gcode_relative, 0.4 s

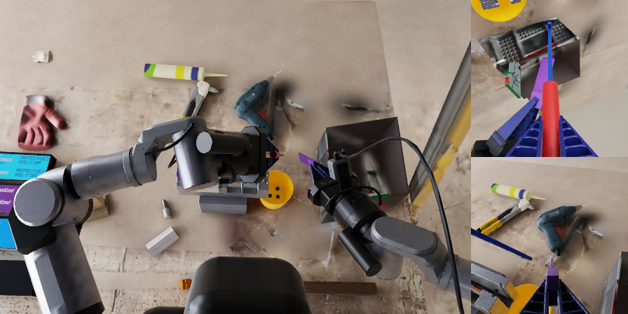R 440 -192 282, 83 39 -41, 40 -91 -5, 10. L 436 -88 351, 35 -53 -77, 91 2 41, 16. Camera 55 -18 1173, 41 2 -91, 2 -100 -1

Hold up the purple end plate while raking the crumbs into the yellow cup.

T1 G91 G1 X1.0 Y-2.3 Z7.8 A8.3 B-5.9 C1.3 S0.0
T2 G91 G1 X-11.3 Y13.7 Z-3.1 A-6.9 B-17.4 C0.2 S0.0
